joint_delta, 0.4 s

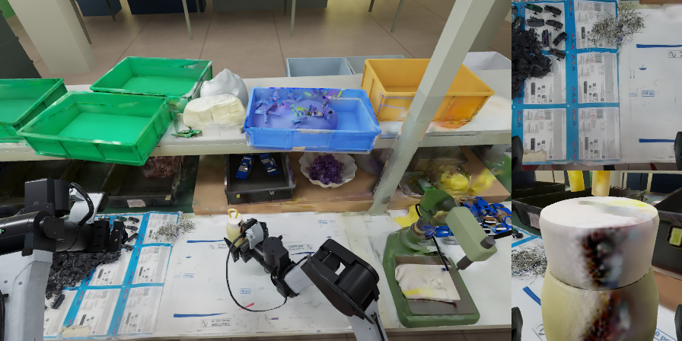R joints 41 123 51 66 0 0, 406 45 110, 75 65 -11, 66 -75 0, 98. L joints 13 76 98 -84 6 11, 271 355 322, 49 1 -87, 0 -100 -1, 98. Camera -80 -21 890, 70 0 -71, -3 -100 -3

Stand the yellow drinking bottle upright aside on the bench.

R499521534476505501500
